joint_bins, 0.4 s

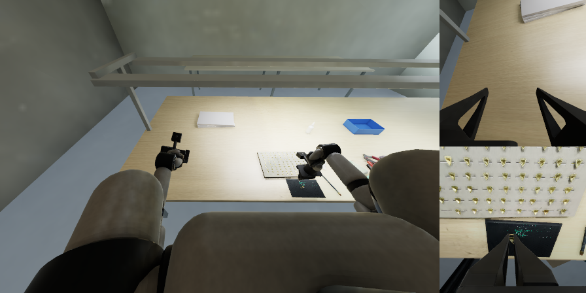R joints -4 43 -2 -95 34 79 -7, 442 -385 48, 10 0 -99, 3 -100 0, 8. L joints 16 22 6 -129 3 59 -3, 534 292 144, 74 13 -66, -3 -98 -22, 89. Torso joints 693. Base. Camera 64 63 680, 70 0 -72, 0 -100 1

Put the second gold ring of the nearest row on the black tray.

128 132 123 137 127 118 121 16 128 128 128 128 128 128 128 253 128 128 128 128
